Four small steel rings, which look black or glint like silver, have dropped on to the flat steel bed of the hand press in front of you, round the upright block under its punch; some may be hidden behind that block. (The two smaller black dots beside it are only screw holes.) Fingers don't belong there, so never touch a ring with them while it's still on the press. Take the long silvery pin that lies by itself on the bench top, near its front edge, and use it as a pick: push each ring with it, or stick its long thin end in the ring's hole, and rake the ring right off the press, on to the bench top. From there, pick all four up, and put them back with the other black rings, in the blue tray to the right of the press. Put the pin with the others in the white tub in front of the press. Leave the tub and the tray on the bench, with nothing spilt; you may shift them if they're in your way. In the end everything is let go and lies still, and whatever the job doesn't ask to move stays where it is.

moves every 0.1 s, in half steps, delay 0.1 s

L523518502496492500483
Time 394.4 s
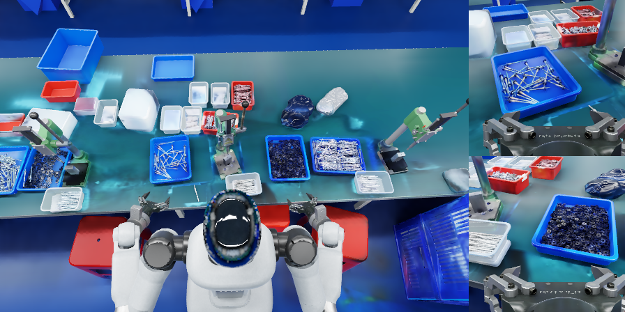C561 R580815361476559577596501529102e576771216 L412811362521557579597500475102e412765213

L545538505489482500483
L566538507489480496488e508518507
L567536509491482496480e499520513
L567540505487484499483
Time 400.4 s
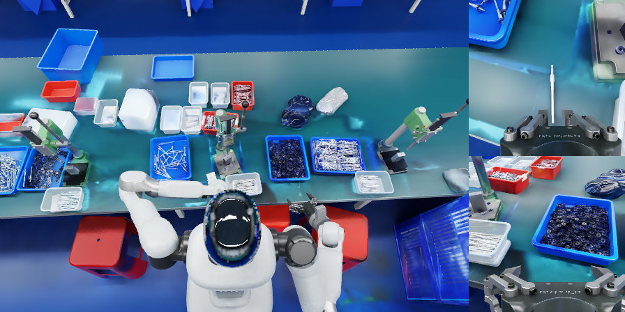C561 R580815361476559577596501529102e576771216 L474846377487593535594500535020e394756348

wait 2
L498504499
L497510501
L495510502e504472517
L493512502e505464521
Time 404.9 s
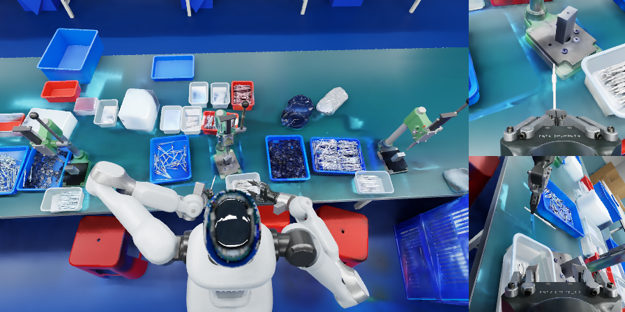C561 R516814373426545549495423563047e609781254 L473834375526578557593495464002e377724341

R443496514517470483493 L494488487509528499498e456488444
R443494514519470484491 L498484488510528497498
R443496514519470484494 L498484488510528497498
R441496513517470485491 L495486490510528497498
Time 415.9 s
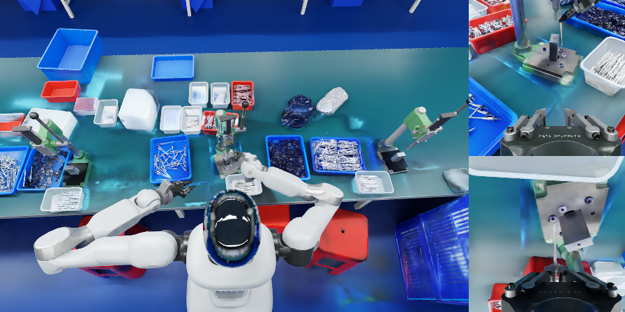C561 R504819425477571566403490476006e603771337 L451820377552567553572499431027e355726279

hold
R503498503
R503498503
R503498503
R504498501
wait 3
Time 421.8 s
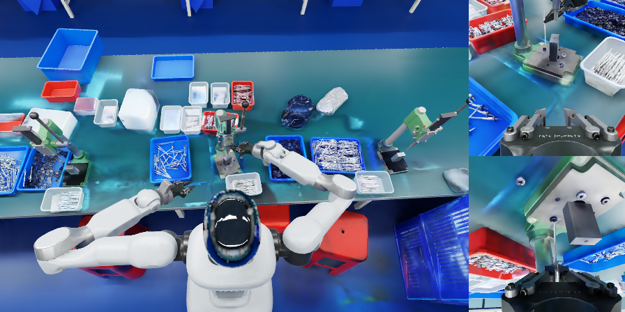C561 R496820433430557542442489419006e612756340 L451820377552567553572499431027e355726279

R497512501
R497512501
R497512503
R497514501
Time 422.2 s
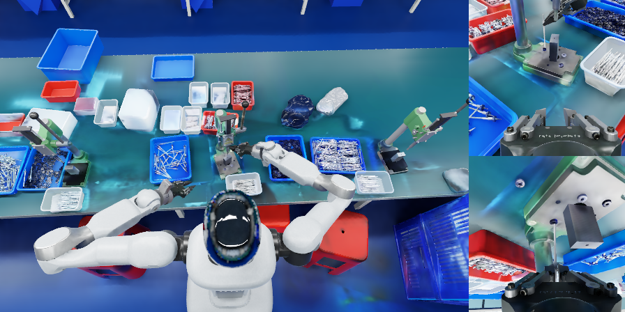C561 R495823433430557542442489419006e611757340 L451820377552567553572499431027e355726279

R499510502
R500506500
hold
hold
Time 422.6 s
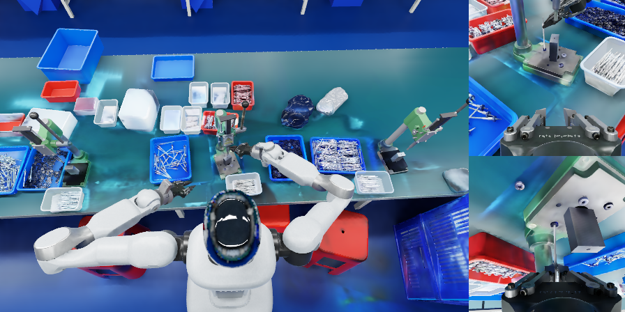C561 R495824433430557542442489419006e611757340 L451820377552567553572499431027e355726279

hold
R518500509
R538500517
R554500526
R558498532
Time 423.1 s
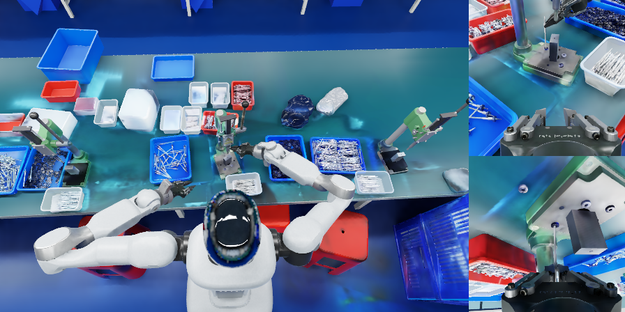C561 R499824435429557541443488419006e612756339 L451820377552567553572499431027e355726279

R557498531
R557498529
R533476487507504492495
R508454447513506488495
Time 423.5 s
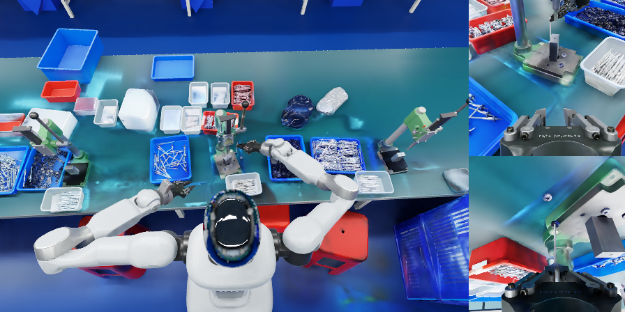C561 R510824438432558544441491420006e615754336 L451820377552567553572499431027e355726279

R481456417514500493495
R481476417510498495495
R491494424506500496495
R494496450505500498495e516506470
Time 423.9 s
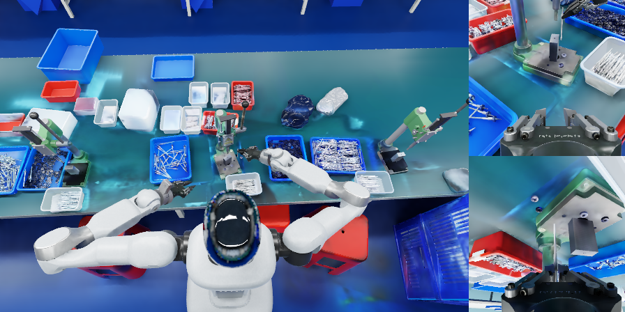C561 R507818423435558549440501420006e621752329 L451820377552567553572499431027e355726279

R483498467505500498495e504514484
R477498476504502495495
R472496474503502497495
R472494478504500500494
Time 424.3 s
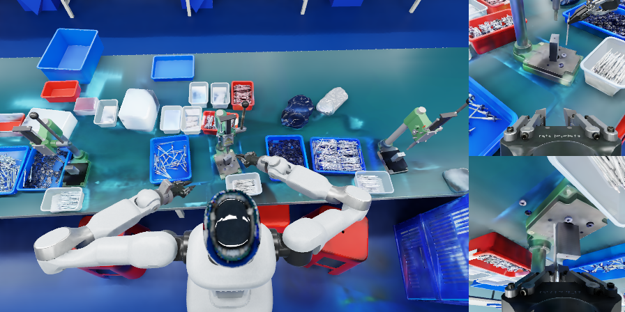C561 R503818417437558552439505421006e622754327 L451820377552567553572499431027e355726279

R479498481
R484498485503500499494
R487498489
R488500491
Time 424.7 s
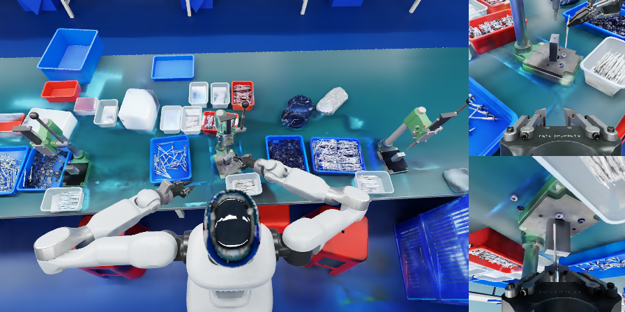C561 R500818415437557553439507421006e621755327 L451820377552567553572499431027e355726279

R495506496501500498494
R497510497
R497512497
R498510499
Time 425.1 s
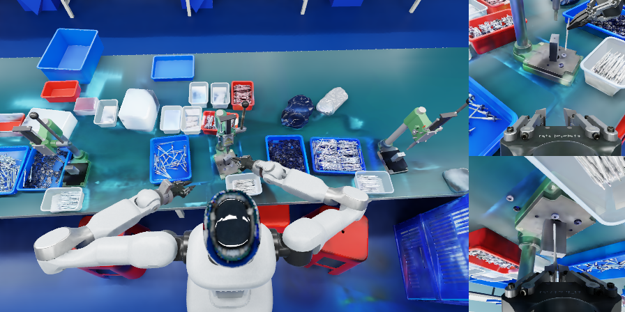C561 R499819414438557553439507421006e621756327 L451820377552567553572499431027e355726279

R502506501
hold
hold
hold
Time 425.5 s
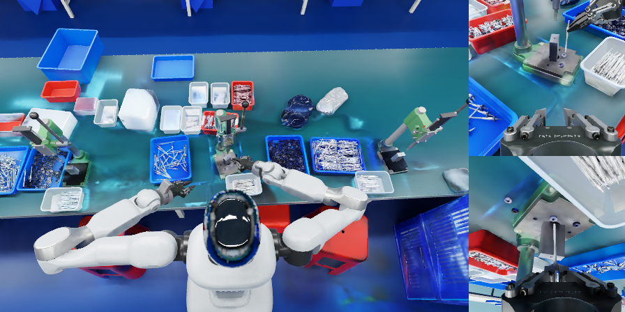C561 R499820414438557553439507421006e621756327 L451820377552567553572499431027e355726279

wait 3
R501504503
R499510502
R499514502
R496514499
R498512499
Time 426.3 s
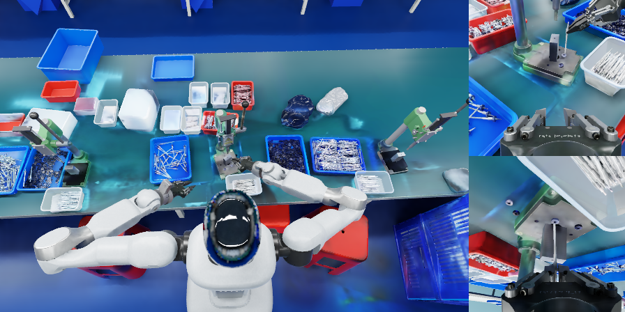C561 R499822414438557554439508421006e620757328 L451820377552567553572499431027e355726279

R498512499
R497508501
R498506499
R499506497
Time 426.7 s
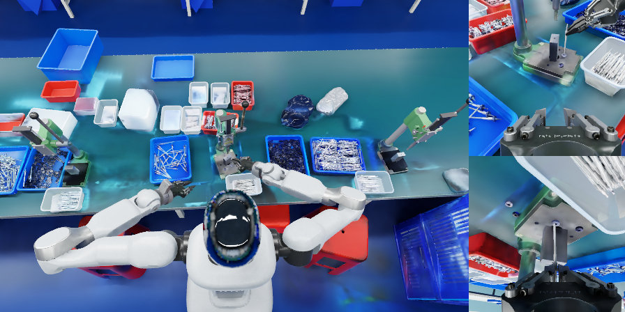C561 R499823415438557554439508421006e620758328 L451820377552567553572499431027e355726279

R499506497
R499506497
R501506496
R501506496
R501506496
R500500500
hold
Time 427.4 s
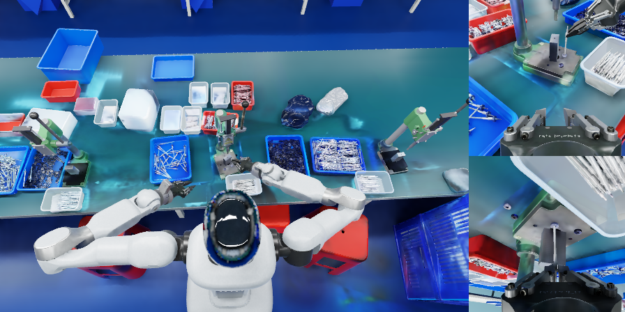C561 R499824414438557553439507421006e620758328 L451820377552567553572499431027e355726279

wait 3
R516496513
R535496525
R551496535
R554496538
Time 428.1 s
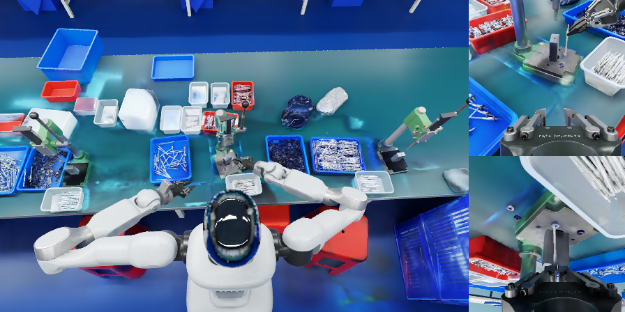C561 R503824416437558552440506420006e621756327 L451820377552567553572499431027e355726279

R552496538
R554496538
R509476510
R462454483
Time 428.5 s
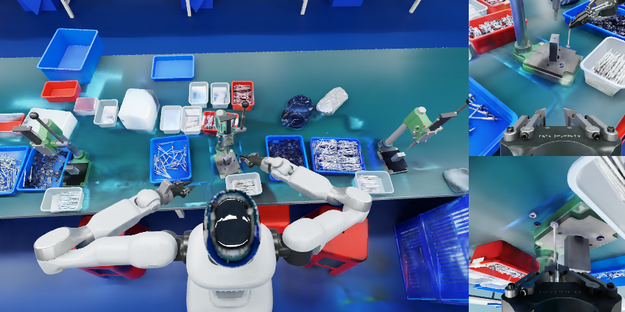C561 R512825421439559553438507422006e623754326 L451820377552567553572499431027e355726279

R427454461
R427472461
R439488465
R459494473
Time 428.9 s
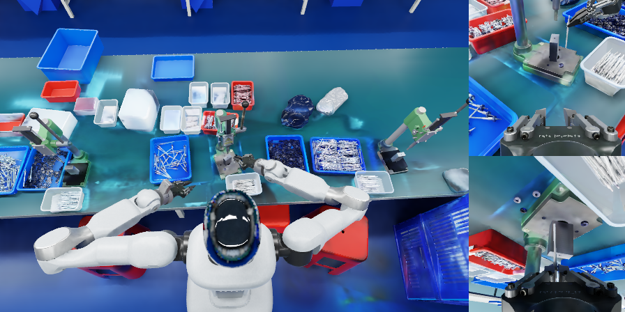C561 R499818414438558554439508421006e621756327 L451820377552567553572499431027e355726279

R468496479e488520502
R469498479e486522503
R465496480
R474496485
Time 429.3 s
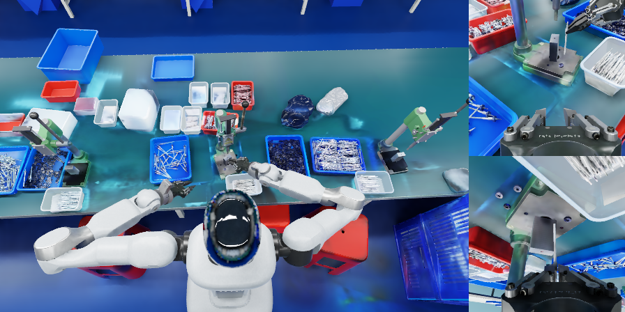C561 R493819410438558553439507421006e619759329 L451820377552567553572499431027e355726279

R479496487
R483496489
R485498490
R488498493
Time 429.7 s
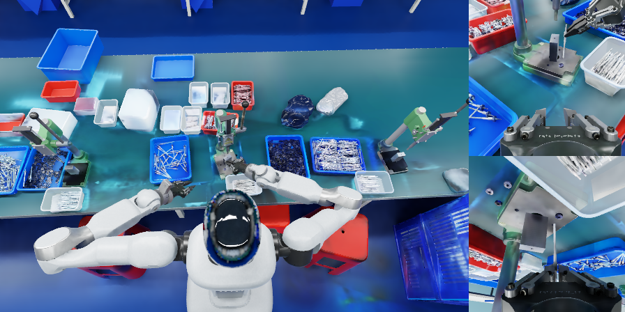C561 R490818409438558553439507421006e617761329 L451820377552567553572499431027e355726279

R491504494
R495508496
R496512499
R497508501
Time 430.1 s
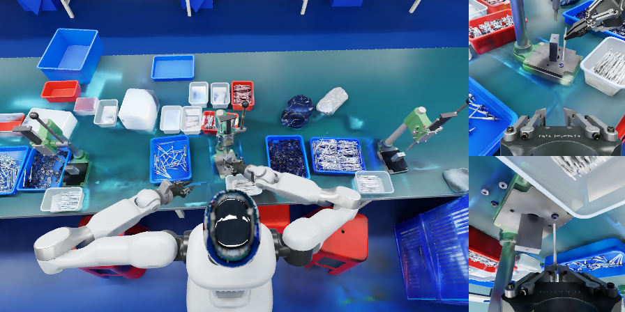C561 R489820408438558553439507421006e617761330 L451820377552567553572499431027e355726279

R497504501
hold
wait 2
R498504499
R498510499
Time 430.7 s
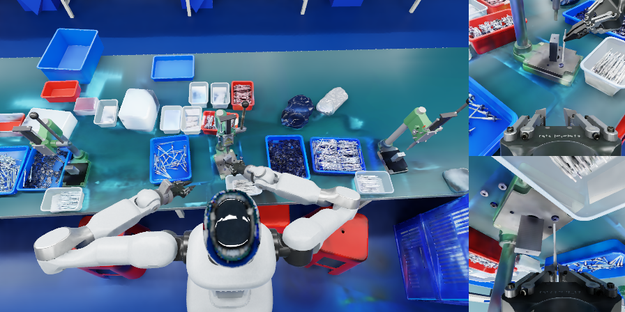C561 R489820408438557553439507421006e616762330 L451820377552567553572499431027e355726279

R497512501
R497512501
R497512501
R498514499
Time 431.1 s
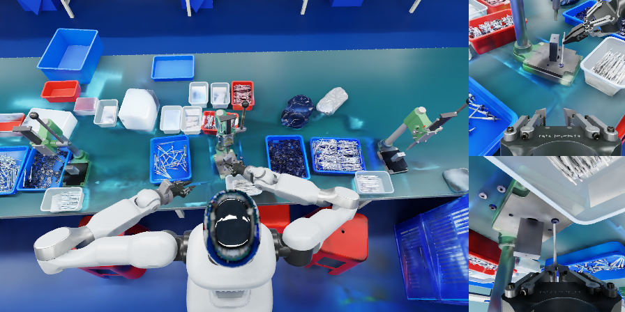C561 R489823408438558553439507421006e616763330 L451820377552567553572499431027e355726279

R498508499
R498504499
hold
hold
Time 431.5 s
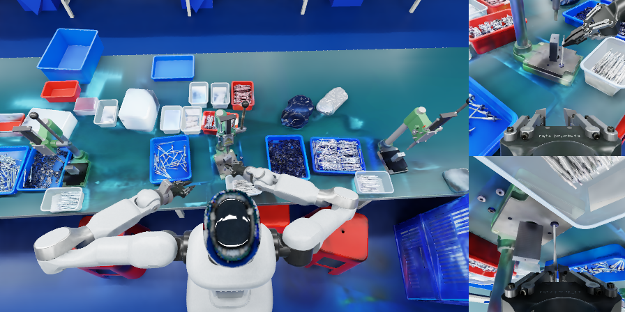C561 R488824408438558553439507421006e616762329 L451820377552567553572499431027e355726279

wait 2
R519500505
R541500512
R559500519
R560498522
R561498524
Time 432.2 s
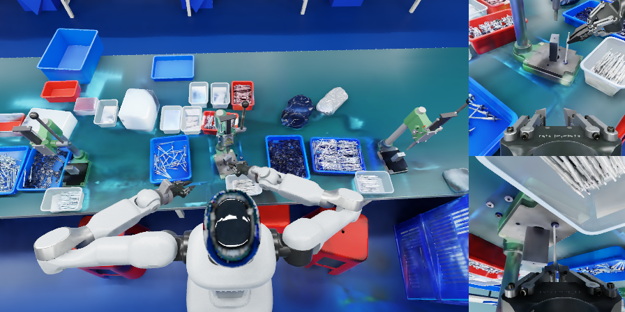C561 R496824409437557552440506420006e620759326 L451820377552567553572499431027e355726279

R561498524
R561496524
R561496524
R561498524
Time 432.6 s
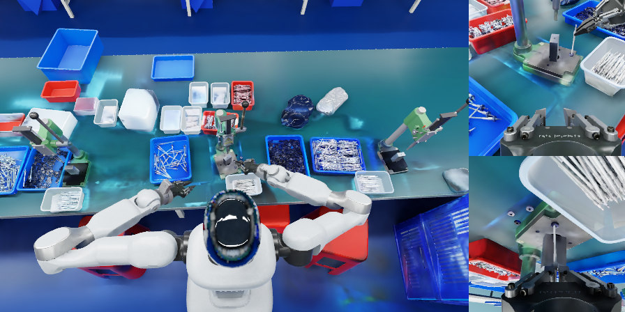C561 R505824412437557552440506420006e624756323 L451820377552567553572499431027e355726279

R561498524
R544476524490514498494
R529454524477524499494
R508430523477524504494
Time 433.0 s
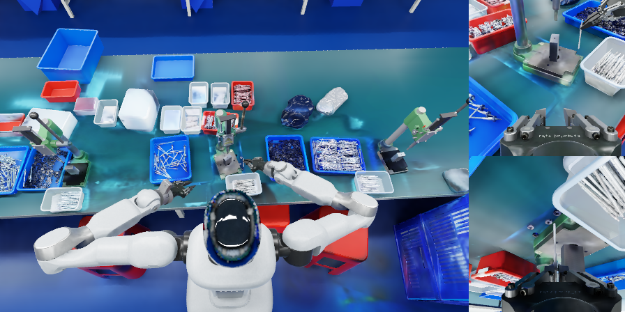C561 R516822415442563551433499426006e626752320 L451820377552567553572499431027e355726279

R509432525477524504494e494496515
R502456516488512502494
R497472514
R500492504
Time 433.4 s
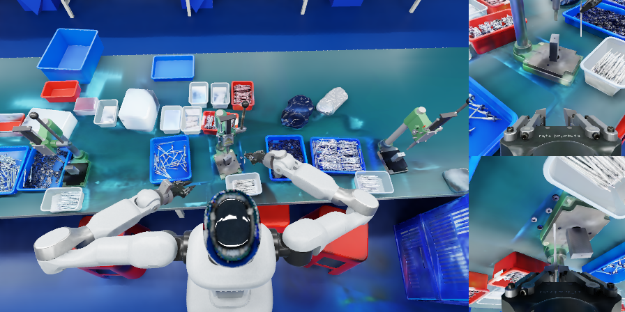C561 R517815418446568550425490434006e626751322 L451820377552567553572499431027e355726279

R500494504
R500494504
R499494502
R499494502
R499496502
hold
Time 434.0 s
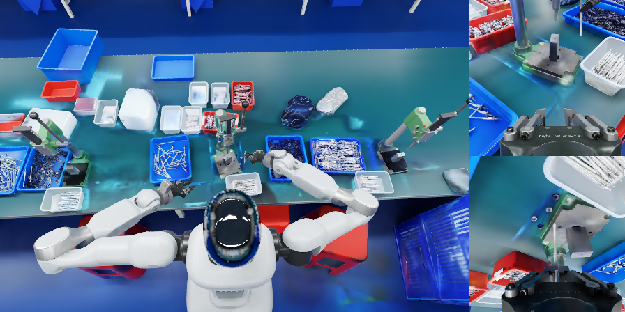C561 R517814418446568551425490434006e626751322 L451820377552567553572499431027e355726279

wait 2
R504498489488512502494
R509498478477522504494
R503498471473522504494
R504504469471522502494e498486516
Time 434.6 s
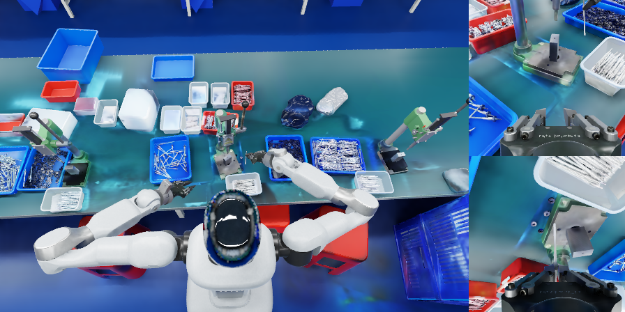C561 R518813416451572549419483444006e625751323 L451820377552567553572499431027e355726279

R504502469473524502494e499478519
R506498474475524503494
R506500474473522502494
R504498478475522503494
